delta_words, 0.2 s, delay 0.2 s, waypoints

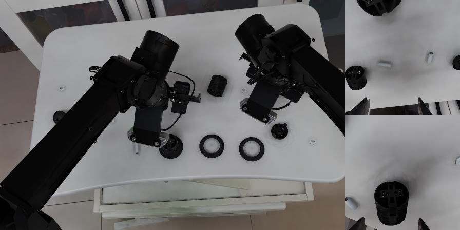R 132 792 423, 19 94 28, -80 -2 60, 50. L -116 733 373, 7 94 34, -97 -2 23, 50. Camera 849, -12 90 41, 99 13 0

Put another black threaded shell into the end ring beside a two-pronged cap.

R down 14 away 2 tipaway 0 close 1 L right 0 tipaway 0 open 1
